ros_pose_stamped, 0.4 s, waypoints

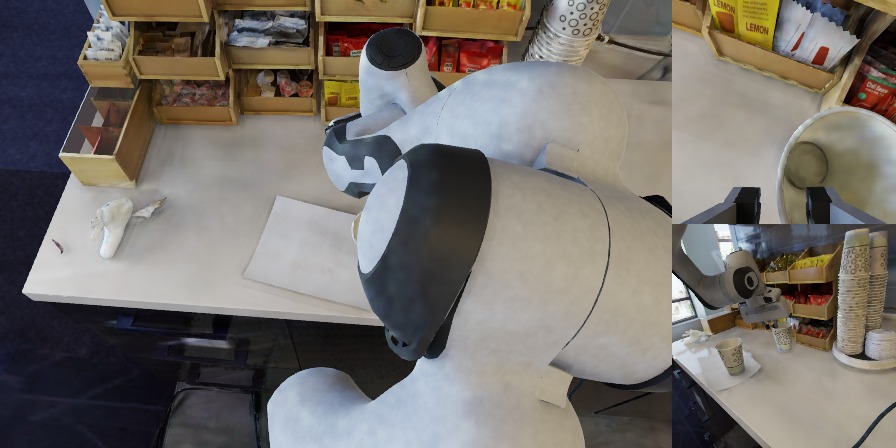R 565 -31 111, 28 -4 -96, 34 -93 14, 25. Camera -6 4 804, 49 5 -87, 9 -100 0
pose: {position: {x: 0.5655, y: -0.0312, z: 0.1109}, orientation: {x: 0.973, y: 0.182, z: 0.137, w: 0.045}}
gripper: {position: 0.0254}

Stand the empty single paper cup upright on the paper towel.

pose: {position: {x: 0.5754, y: -0.0303, z: 0.1009}, orientation: {x: 0.973, y: 0.180, z: 0.138, w: 0.037}}
gripper: {position: 0.0266}
